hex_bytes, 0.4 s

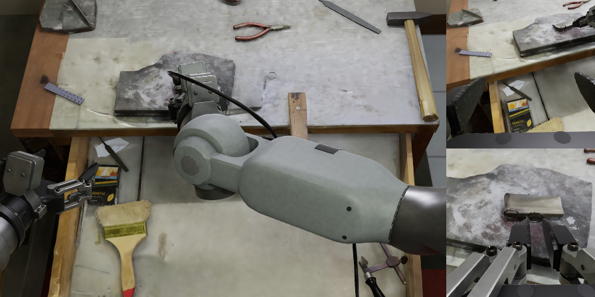R -90 814 619, -12 63 77, 99 0 16, 17. L -269 748 447, 25 50 83, 96 0 -28, 84. Camera 859, -4 85 52, 100 5 0

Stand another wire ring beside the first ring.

7FB7FE88B800800800E0480080080080080080029E
